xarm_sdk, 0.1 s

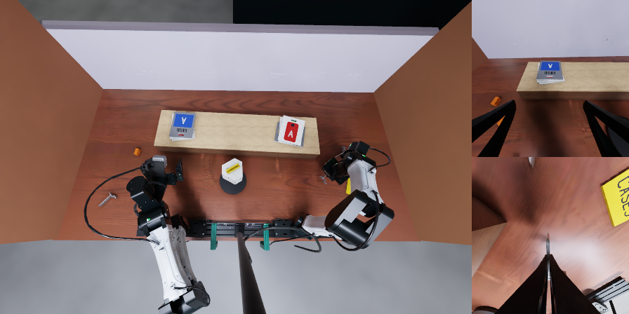R 244 -404 71, 10 -5 -99, -77 -64 -5, 3. L 249 292 208, 93 -4 -37, -4 -100 0, 98. Camera 23 32 896, 34 -1 -94, 1 -100 1
right.set_servo_cartesian([243.5, -403.7, 71.5, -177.2, -5.8, -50.4])
right.set_gripper_position(29)
left.set_servo_cartesian([249.3, 292.4, 207.5, -179.4, -68.4, -2.9])
left.set_gripper_position(846)

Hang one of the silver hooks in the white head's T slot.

right.set_servo_cartesian([247.5, -401.6, 74.6, -176.3, -6.5, -50.0])
right.set_gripper_position(0)
left.set_servo_cartesian([249.2, 292.5, 207.3, -179.3, -68.4, -2.9])
